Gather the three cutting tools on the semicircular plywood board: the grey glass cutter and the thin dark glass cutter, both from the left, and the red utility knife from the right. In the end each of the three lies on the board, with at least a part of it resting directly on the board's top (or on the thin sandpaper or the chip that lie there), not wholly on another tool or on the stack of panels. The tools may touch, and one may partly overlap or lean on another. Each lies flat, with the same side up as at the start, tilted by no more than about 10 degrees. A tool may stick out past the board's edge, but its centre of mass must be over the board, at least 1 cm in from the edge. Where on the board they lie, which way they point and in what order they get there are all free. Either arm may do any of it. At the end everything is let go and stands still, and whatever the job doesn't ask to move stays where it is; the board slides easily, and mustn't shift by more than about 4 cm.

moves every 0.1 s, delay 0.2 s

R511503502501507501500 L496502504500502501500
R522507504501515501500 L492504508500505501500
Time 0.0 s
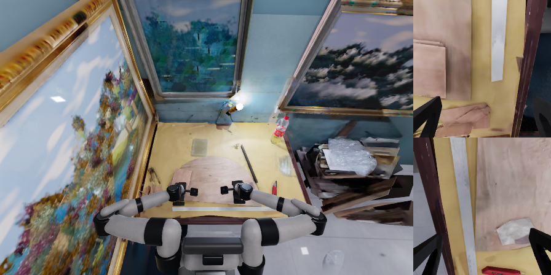C552 R547768341500600502499498600089e602681286 L461769338502600500498500400089e402682286

R531510505501519501494 L486506512500507502492
R530511504501519501494 L483507515501508502492
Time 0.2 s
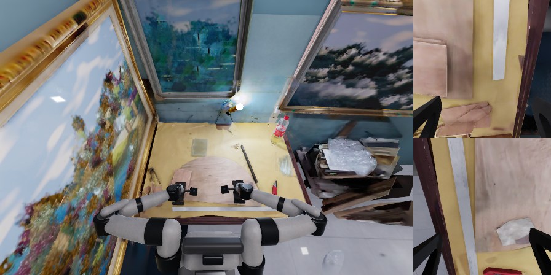C552 R550768342499600503508497600089e603682285 L459770340501600501496501400089e402682286

R534511504501520500493e502495493 L480508517501509503491e503491500
R533511503501520501500e501493494 L479508516500509503495e503492501
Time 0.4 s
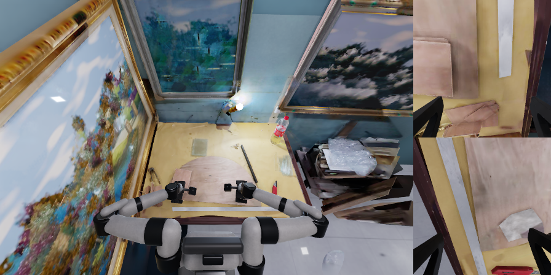C552 R556771343497600504524496597083e604682284 L454772344500600501488501401080e402681285

R533508505502519501495 L480506518501510503492
R531507507503518501500 L485506518501511502494
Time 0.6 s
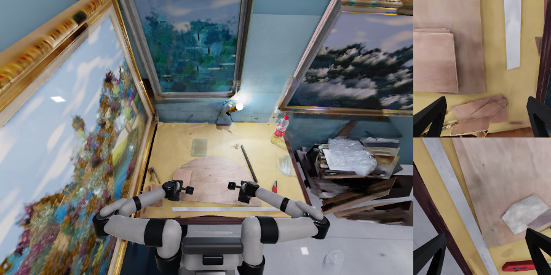C552 R561773343498600504535497594080e604682283 L449774346497600501485501401077e403680285

R531509506502519501495 L484507518500510502492
R531511504501519501500 L482508518500510502495
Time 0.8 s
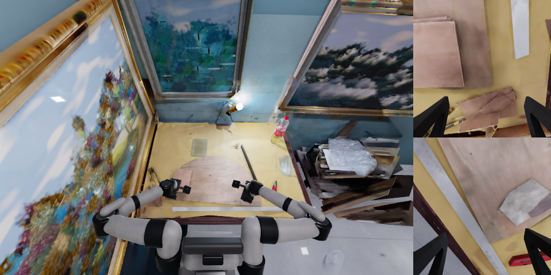C552 R566773346497600508546494588077e605681282 L446775350496600503476502403071e403680286

R531510506502519501494 L484510517500510502492
R531509506502519501500 L484511515500510502494
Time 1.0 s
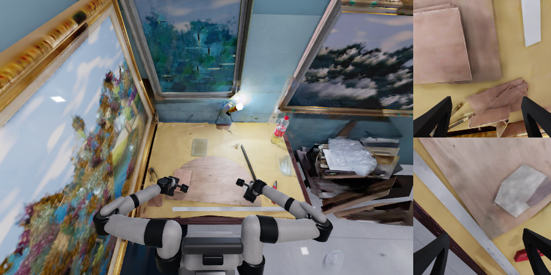C552 R573776347497600509561495579073e605682281 L441777355494600504468502405065e403681287

R531510505502519501495 L484510516500510502491
R531509506502519501500 L483509516500510503494
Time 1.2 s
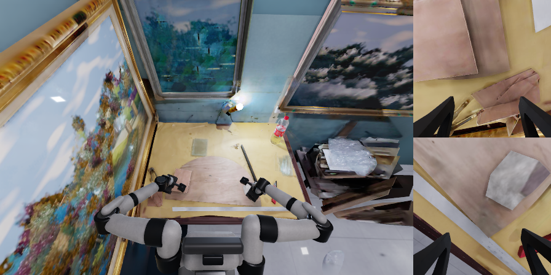C552 R577778347497599510568495573070e606683281 L438778358493600505463502407060e403682287

R532509505502519501495 L483510516500510503492
R532508506503519501500 L484510516500510502495
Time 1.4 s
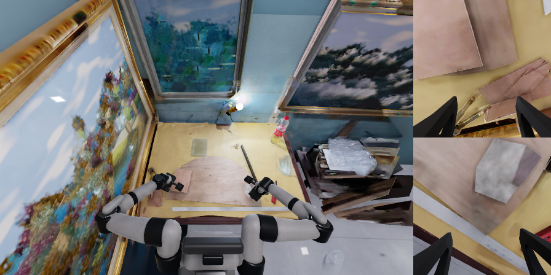C552 R583779348497599511577495563068e606683281 L434780362491599506457501410054e403683289

R532508506502519501494 L484510516500510502492
R532509506502519501500 L485510517500510502494
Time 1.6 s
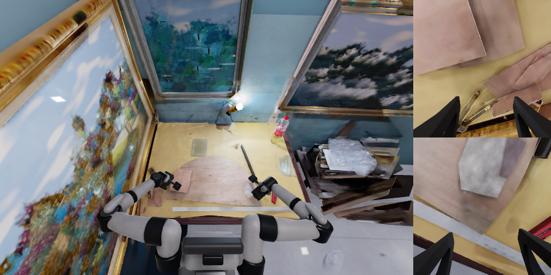C552 R588781350498599513585495553064e606684281 L430782365489599506451500413050e404685290

R531508507503519501495 L486511517500510502492
R529509506503519501500 L486511518501510501495
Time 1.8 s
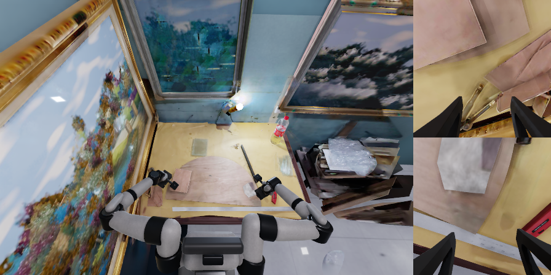C552 R596783351499599514593495537060e606685281 L424784369486599507444498417043e405687293

R530509506502519501495 L487511518501510501492
R529509507502519502500 L486511518501510501494
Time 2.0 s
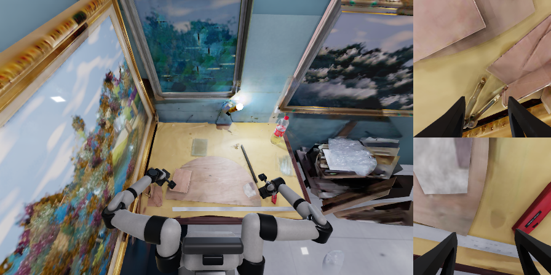C552 R602785352500599516597496524057e606686281 L420786372485599508439497421038e406689295

R527510507503519502494 L488512518501511501493
R527511507503519501500 L488513517501511501500
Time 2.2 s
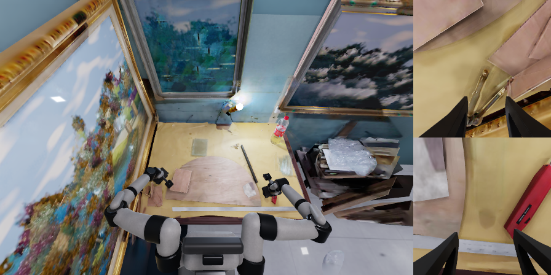C552 R607786352501599516599497514055e606687281 L417787375484598509435497424033e407691296

R516508504501511501500 L496510510500506500500
R514507504501510501500 L498509508500505500500
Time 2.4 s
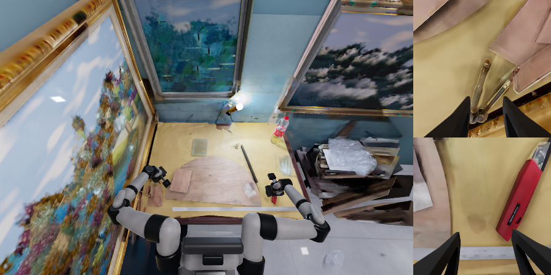C552 R613789353503598518600497499051e606690282 L412790379483598511429496429030e408694299

R515507505502511501500 L497509510501507500500
R519508504502512500500 L494509511501507500500
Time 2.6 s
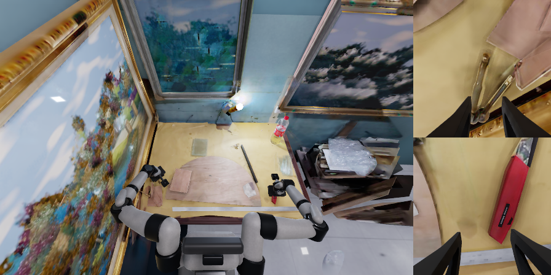C552 R614790354502598518600499495051e606691283 L412791380483598511427495431030e409695301

R511505502501507500500 L499507505500504500500
R508504504501506500500 L503506504500503499500
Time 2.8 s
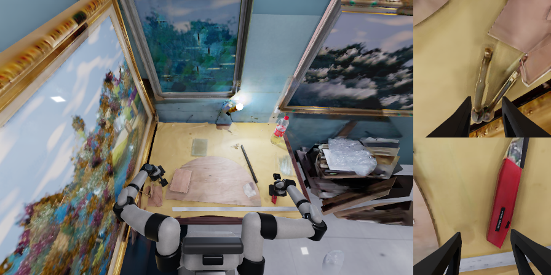C552 R618792354503598518599499487051e606693284 L409792382482598513425495434030e410697302

R508503505502507500500e496500506 L503505505500504499500
R510504503501507500500e496499506 L501504505500503499500
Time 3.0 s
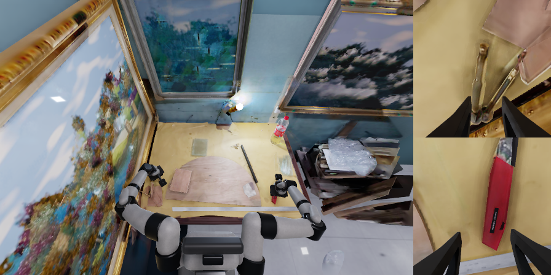C552 R619793355504598519598500482051e606694285 L408793383482598513423494436030e412698304

R508502502501505500500 L501504503
R506499506502504500500 L503504503501502499500
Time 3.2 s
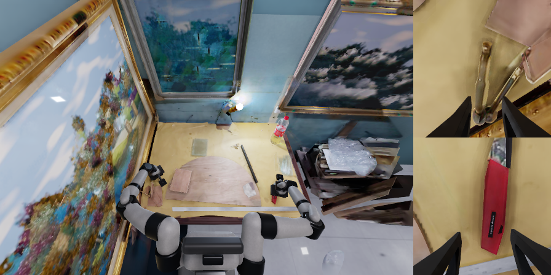C552 R620795354504598518598500478051e605694286 L407794384482597513423494437030e412699304

R507500504502504500500 L503503502501503499500
R508501504501504500500 L502503502
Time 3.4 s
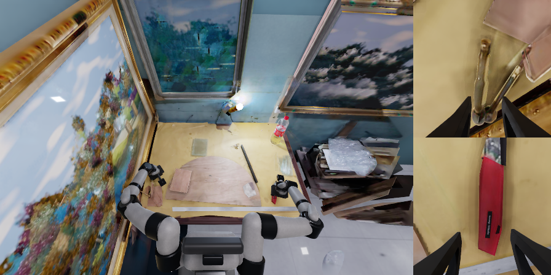C552 R621795355504598519597500476051e605694286 L407794385482597514422494438030e413700305

R507501504501504500500 L501503503500502500500
R505501502501504500500 L502503502
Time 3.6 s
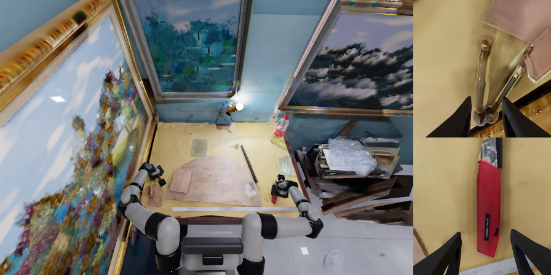C552 R623795356505598520597501474051e605695286 L406795385481597514422494438030e413700305

R503501500 L505502501
R503500501e498497503 L505501501
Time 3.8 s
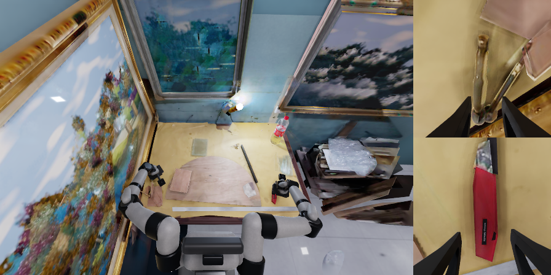C552 R623795356504598520596501473051e605695287 L406795385481597514421493439030e413700305

R503499501e498496503 L503501501
R502499502 L503501500
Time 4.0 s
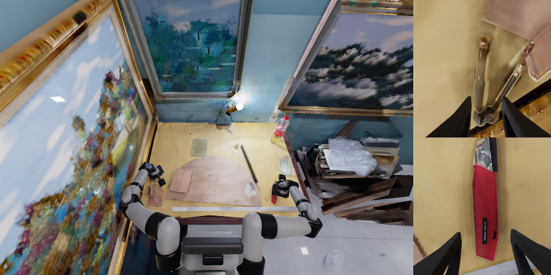C552 R623796355505598519596500472051e604695287 L406795385481597514421493439030e414701306

R501498503 L504501500
L503501500
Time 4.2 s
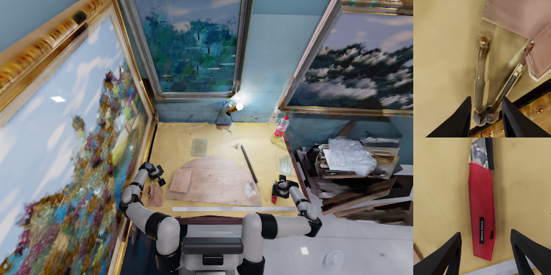C552 R623795355505598519596500471051e604695287 L407795385481597514421494439030e414701306

L502501500
hold
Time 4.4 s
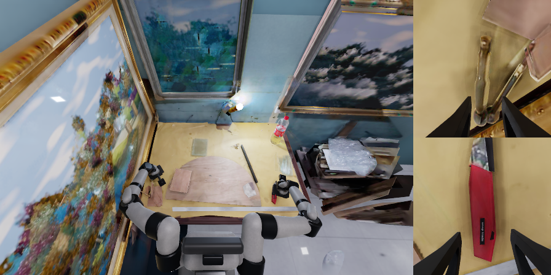C552 R623795356505598520596500471051e604695287 L407795385482597514421494439030e414701306

hold
R500502498
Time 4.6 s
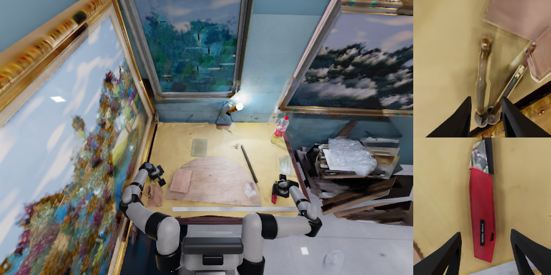C552 R624795356506598520596500471051e604695287 L407795385482597514421494439030e414701306

hold
hold
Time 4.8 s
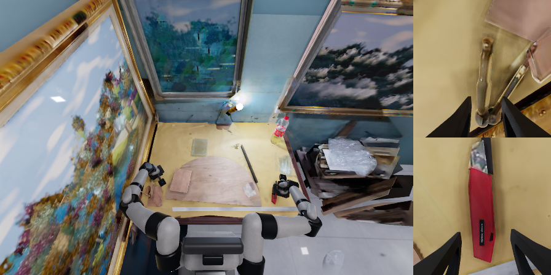C552 R624795356506598520596500471051e604695287 L407795385482597514421494439030e414701306

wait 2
R500501502 L500502500
R500503503 L500504500501501501500
R499505504 L499505500
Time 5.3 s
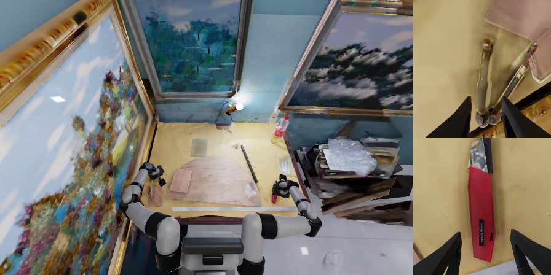C552 R624796356505598520596501471051e604695288 L407796386482597515420494440030e414701306

R500505503 L498505500
R501504504 L498505501501500501500
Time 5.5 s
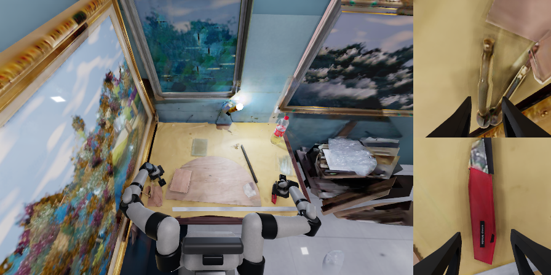C552 R623797357505598520596501471051e604696288 L407796386482597515420494441030e414701306

R501503504 L499505501
R501504503 L498505501501500502500
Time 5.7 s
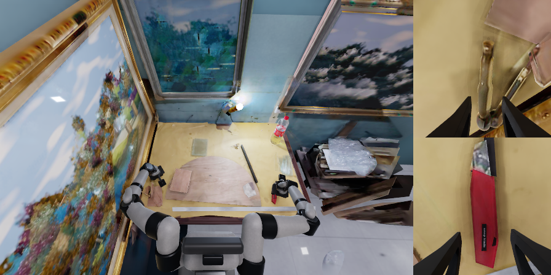C552 R624797358506598520596501471051e603697289 L408797385482597515419494441030e414702306

R500505503e495500508 L498505501
R500505503e495500508 L498505501502500502500
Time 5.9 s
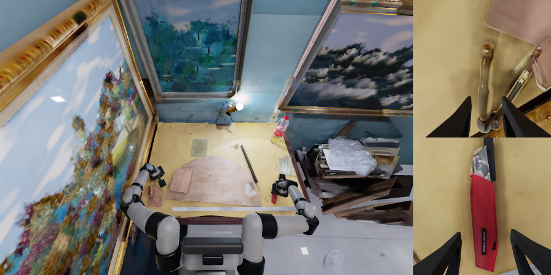C552 R624798358506598520596501471051e603697290 L407798386481597516419494441030e414702306

R500503506 L498506501
R499501509 L498505500
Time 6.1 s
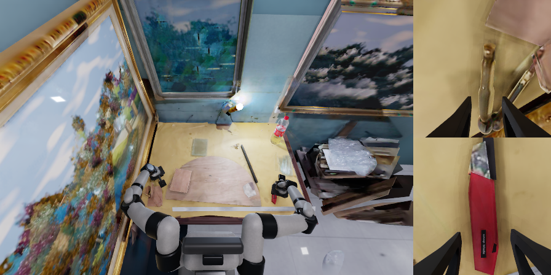C552 R624800357506598518596500471051e602698291 L407799386480597517419494441030e414703306

R501501505 L497506499
R501503502 L498506500
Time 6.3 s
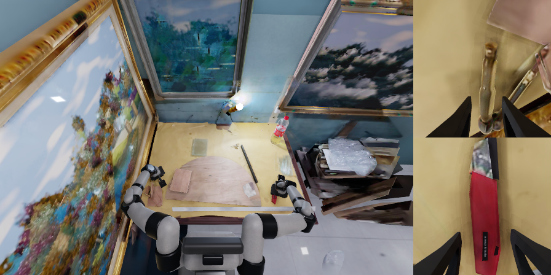C552 R623801358505598519596501471051e601698292 L407800386480596517419494442030e415703306

R502503502 L497506501
R501503503 L498505502
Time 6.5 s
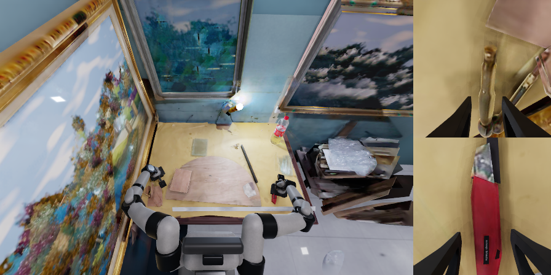C552 R624801359505598519596501471051e601699292 L407801386479596517419493442030e415704307

R501504503 L498505502
R501505502e496501506 L499506501
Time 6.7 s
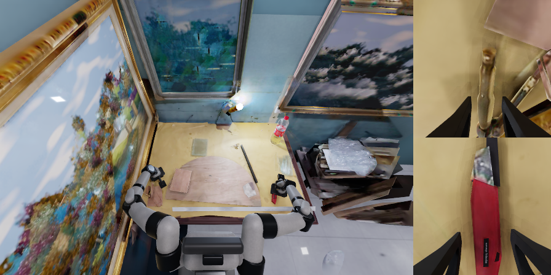C552 R624801360505598520596501471051e601699293 L406802387479596518419493441030e416705307

R501505502e495500506 L499506500
R500504502 L499505500
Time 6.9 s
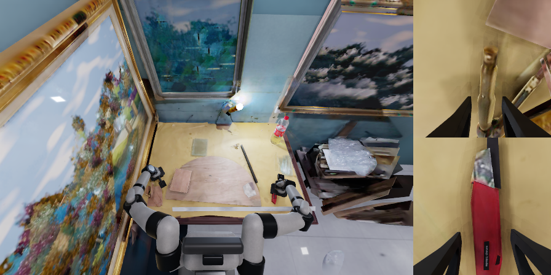C552 R624803360505598520596501471051e600700294 L406803387479596518419493441030e416706307

R499502505 L499505500
R500504503 L498506500
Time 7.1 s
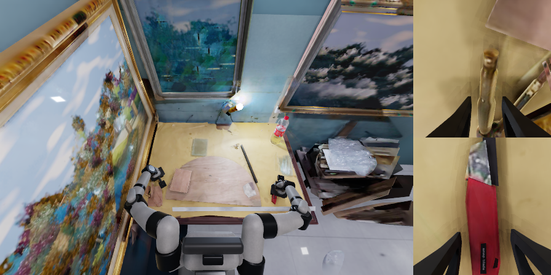C552 R624804360505598519596501471051e599700295 L406804387479596518419493441030e417707308

R501503501 L499505500
R501503502 L499504500
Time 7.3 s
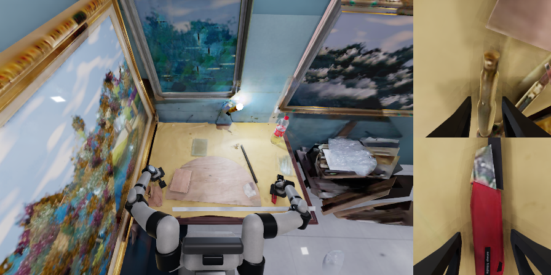C552 R624805360505598519596501471051e599701295 L406805387479596518419493441030e418707308

R501504503 L499504501
R501503502 L499504501
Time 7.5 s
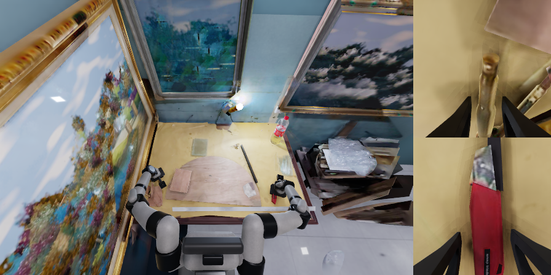C552 R624805360505598520596500471051e599701296 L406806387479596518419493441030e418708309

R500504501 L499505500
R500500500 L500500500
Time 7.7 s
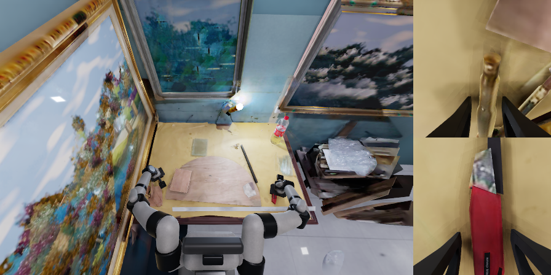C552 R624806360505598520596501471051e598702296 L405806388479596518419493441030e419708309

L500500500
R499503499
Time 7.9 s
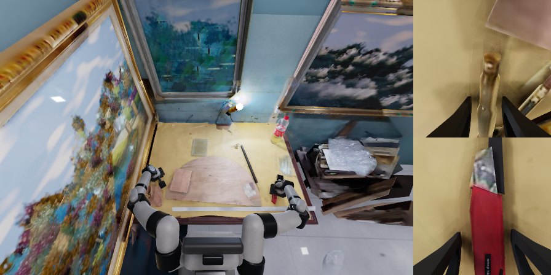C552 R624806361505598520596501471051e598702296 L405806388480596518419494442030e419708309

R499503500
R500501500500500500460 L499500500500500500470
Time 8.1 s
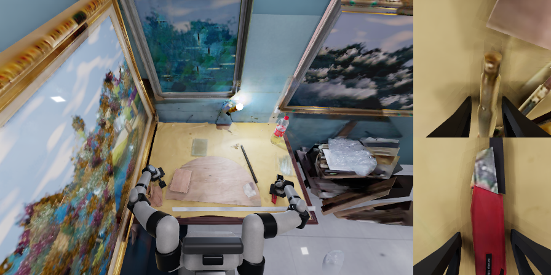C552 R624806361505598520596501471051e598702296 L405806388480596518419494442030e419708309

R501499499500500500460 L499500500500500500470
R501499499499500500464 L498499500500500501485
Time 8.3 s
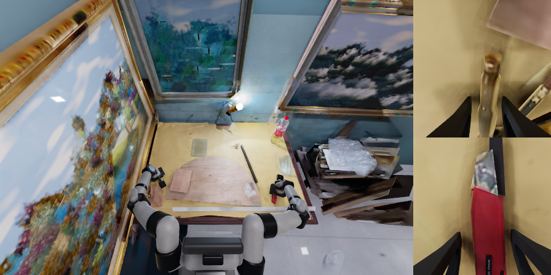C552 R624806361505598520596501471036e598702296 L406806388480596518419494442016e419708309

R500500500499500500470 L498499500500500501485
R501500499500500500470 L498499499500500500485
